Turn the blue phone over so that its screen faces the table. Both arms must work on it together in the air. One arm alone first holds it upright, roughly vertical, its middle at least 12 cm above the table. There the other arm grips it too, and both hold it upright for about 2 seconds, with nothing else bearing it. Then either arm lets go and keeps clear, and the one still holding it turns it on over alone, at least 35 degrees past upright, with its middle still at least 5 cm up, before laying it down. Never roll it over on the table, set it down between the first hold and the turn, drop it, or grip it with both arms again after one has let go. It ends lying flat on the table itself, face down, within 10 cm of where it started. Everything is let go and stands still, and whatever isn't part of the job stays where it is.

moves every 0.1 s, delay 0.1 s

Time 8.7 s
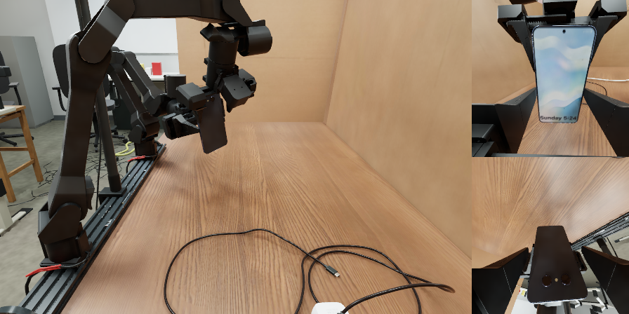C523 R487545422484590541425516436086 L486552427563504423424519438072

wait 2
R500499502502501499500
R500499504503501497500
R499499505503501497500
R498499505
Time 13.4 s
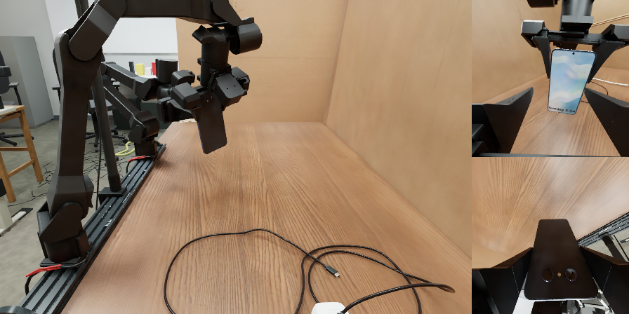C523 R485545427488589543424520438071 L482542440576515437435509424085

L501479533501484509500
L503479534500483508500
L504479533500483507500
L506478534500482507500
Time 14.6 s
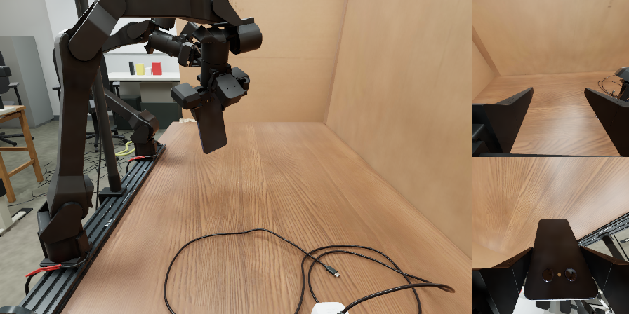C523 R485545427488589543424520438071 L488516479594534497497501400085

L501498504
L501502500
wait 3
R500500501502498495490
R500501502503495491490
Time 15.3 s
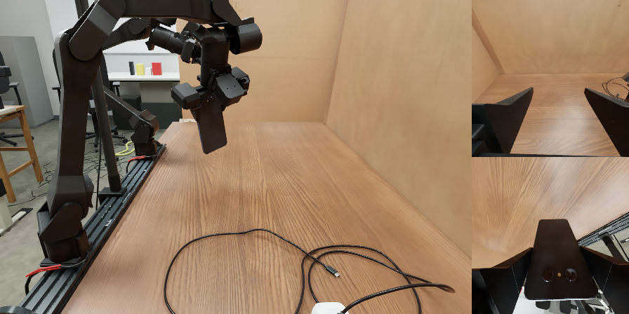C523 R485545427490589544426523437071 L488516479594535498497501400085

R501501502504493487490
R502501502505492484490
R502501503506492482490
R502501503505493482490
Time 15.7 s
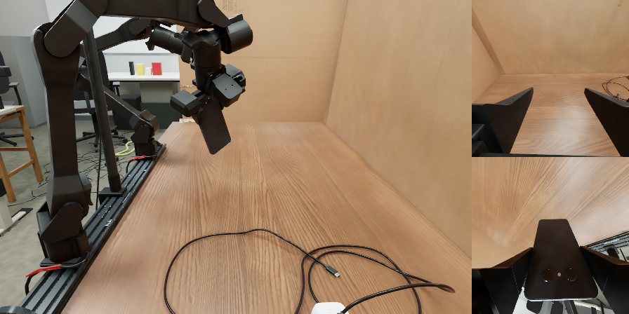C523 R485546428502587550438540432071 L488516479594535498497501400085

R502501503505493483490
R502501503505493482490
R502501503505493482490
R501500502505494482490
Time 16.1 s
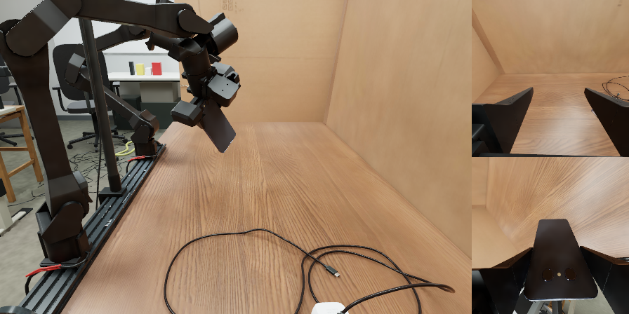C523 R486547429518580557460559430071 L488516479594535498497501400085

R502500502505494482490
R501500503505494482490
R502501503504494481490
R502500503504495481490
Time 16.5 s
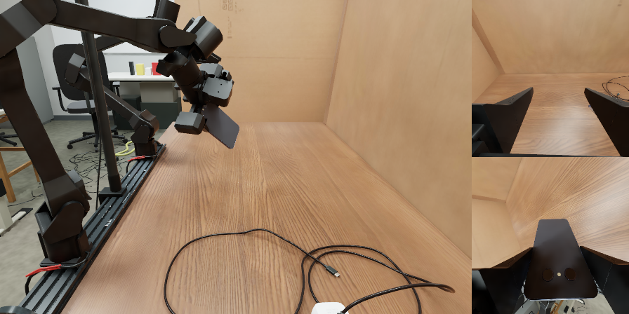C523 R486548430530571564479570432071 L488516479594535498497501400085

R502500503505496481490
R501500503505496482490
R501500503504496484490
R501500502503497487490
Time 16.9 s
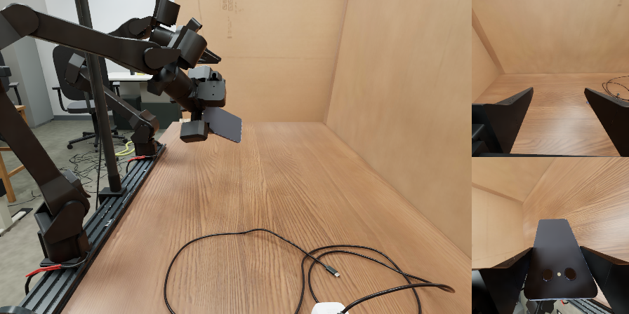C523 R487549431541558570501576435071 L488516479594535498497501400085

R500499501502499493490
hold
hold
hold
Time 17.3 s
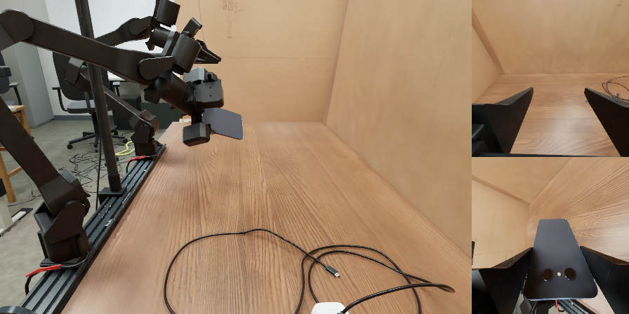C523 R487549431544555571507577437071 L488516479594535498497501400085

hold
R502500502500499499490
R506502508498497496490
R511504518496495492490
R515507527495493488490
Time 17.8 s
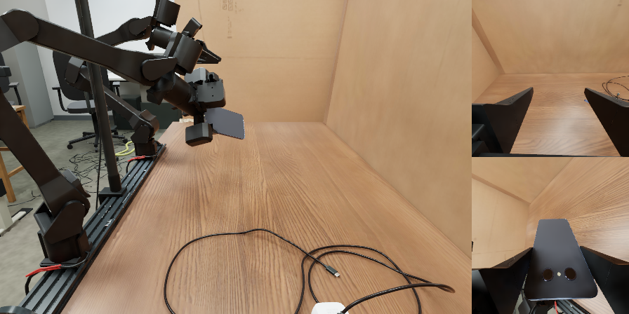C523 R488550435544554572513575435071 L488516479594535498497501400085

R519511535494491485490
R521516540492489482490
R520522546491488480490
R518528549491487478490
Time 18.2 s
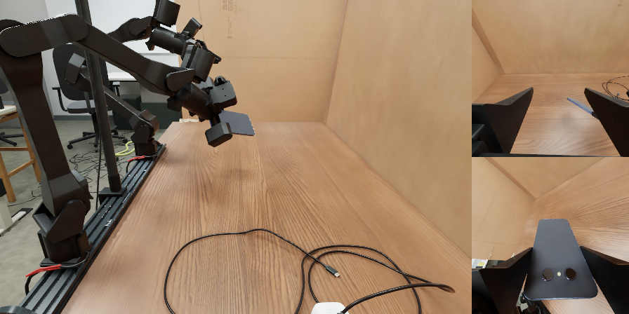C523 R496557450544551573540562432071 L488516479594535498497501400085

R516533551491487478490
R513538550490487477490
R508543548490488477490
R503546545491488477490
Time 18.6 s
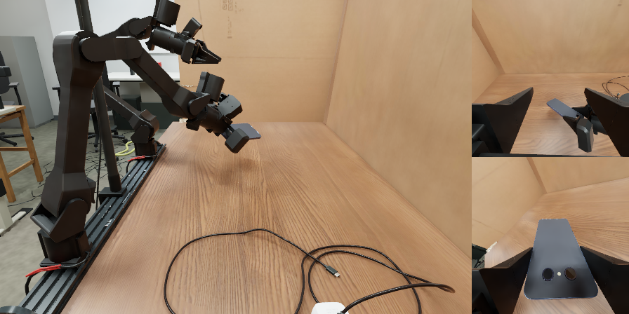C523 R501576472545547576571533438071 L488516479594535498497501400085

R500545540492489479490
R497544534493490481490
R495540527494492483490
R494533521495494485490
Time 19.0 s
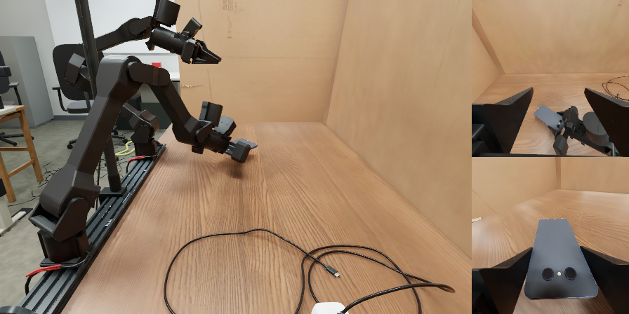C523 R499593484545543578585508447071 L488516479594535498497501400085

R495525515496495489490
R497515508497497494490
R499505503
hold
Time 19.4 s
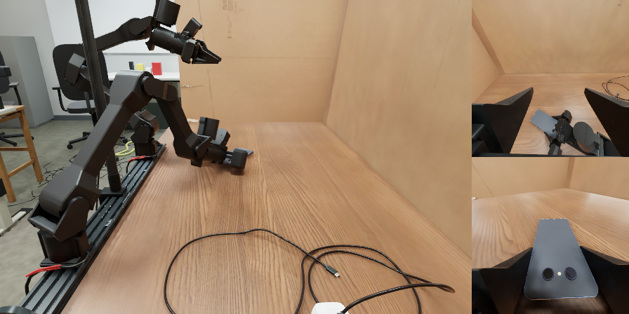C523 R498599487545542579587499451071 L488516479594535498497501400085

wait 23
R500502500
R501504500
R500504500
R500506500
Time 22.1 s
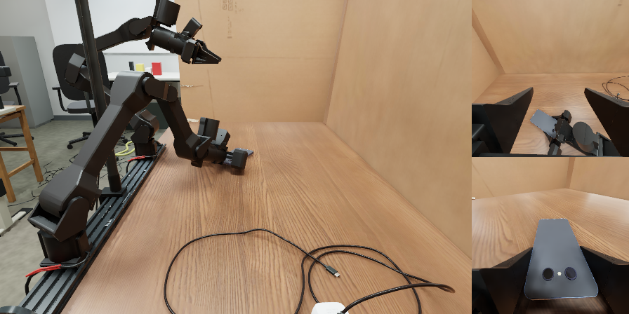C523 R498600487545542579587499451071 L488516479594535498497501400085

R500505500
R500505500
R500500500
hold
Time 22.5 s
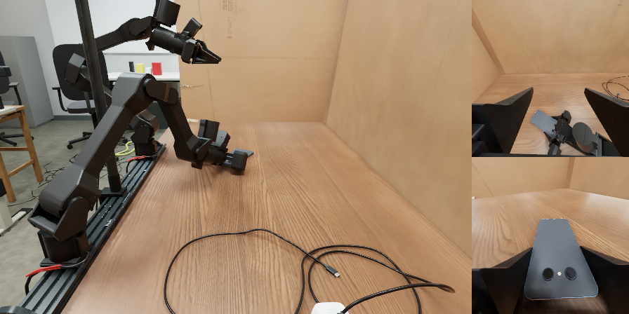C523 R498600487545541579587499451071 L488516479594535498497501400085

hold
hold
R500501500500500500516
R500500500500500500516
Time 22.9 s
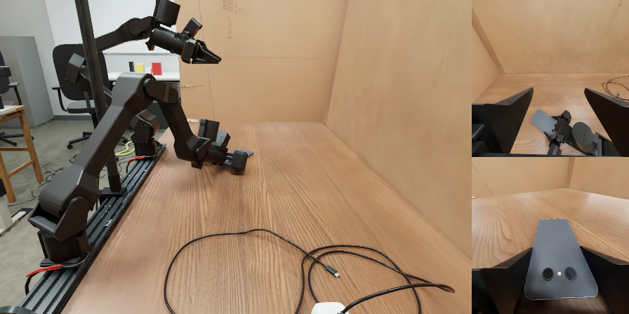C523 R498600487545542579587499451071 L488516479594535498497501400085

R499494499500500500516
R499487498
R496474492
R492464487
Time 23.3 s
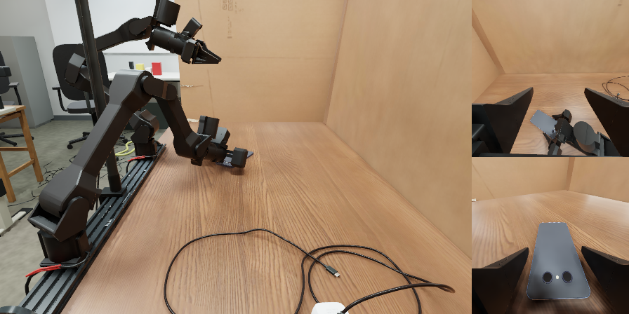C523 R497595486545542579587499451086 L488516479594535498497501400085

R491464485
R492470486
R496485491
R499496497
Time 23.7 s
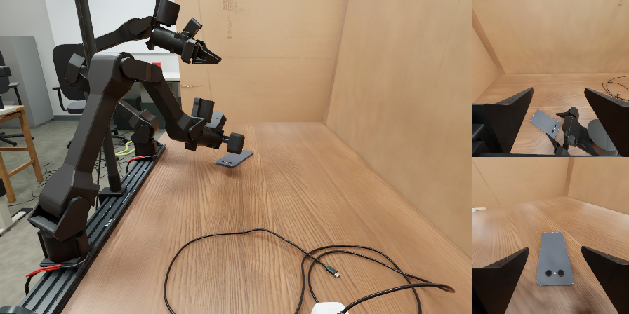C523 R495582481545541579587499451086 L488516479594535498497501400085

hold
hold
hold
hold
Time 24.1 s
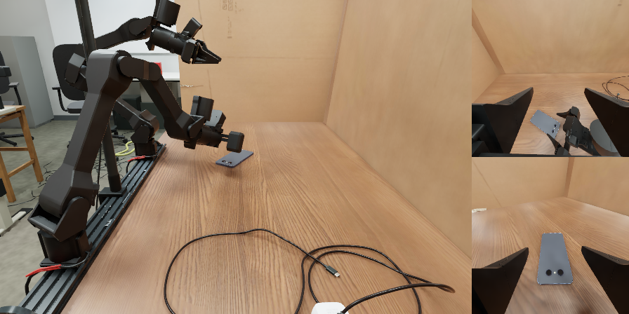C523 R495582481545541579587499451086 L488516479594535498497501400085

hold
hold
hold
hold
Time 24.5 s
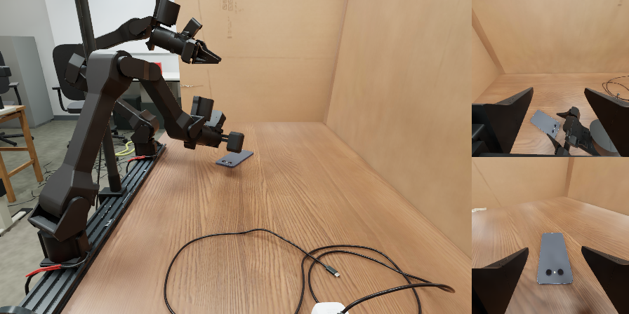C523 R495582481545541579587499451086 L488516479594535498497501400085

hold
hold
hold
hold
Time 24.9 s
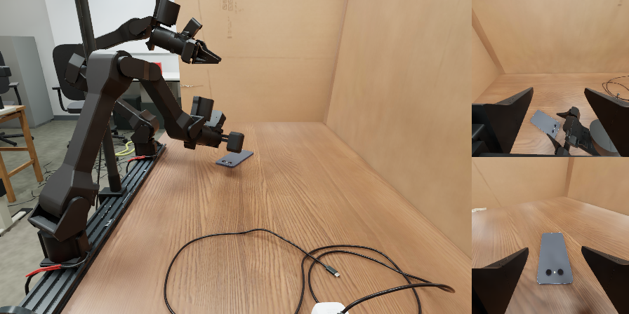C523 R495582481545541579587499451086 L488516479594535498497501400085

done
